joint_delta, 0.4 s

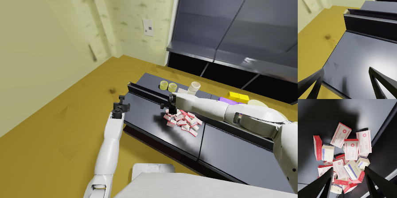R joints -59 -33 95 76 0 -53 55, 578 -150 114, 2 -15 -99, 99 -11 4, 61. L joints -5 9 1 -96 0 40 1, 605 294 178, 79 7 -61, -1 -99 -14, 89. Torso joints -135. Base. Camera 158 60 896, 58 1 -82, 2 -100 0

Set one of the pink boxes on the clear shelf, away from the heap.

R519541478441556515526494 L500500500500500500500499 B500500501
